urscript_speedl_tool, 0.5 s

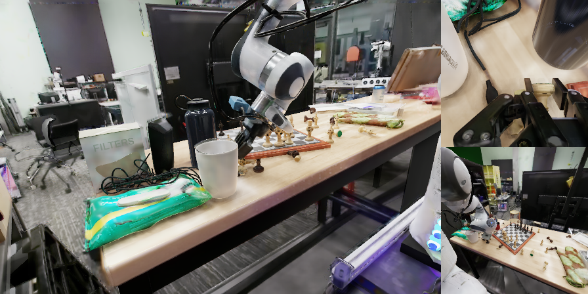R 5 247 603, -64 76 -1, -3 -1 100, 30. Camera 273, -3 31 95, 100 9 0

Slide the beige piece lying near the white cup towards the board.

speedl(in_tool([0.020, 0.000, -0.038, 0.00, 0.00, 0.00]), a=5)
rq_move(255)
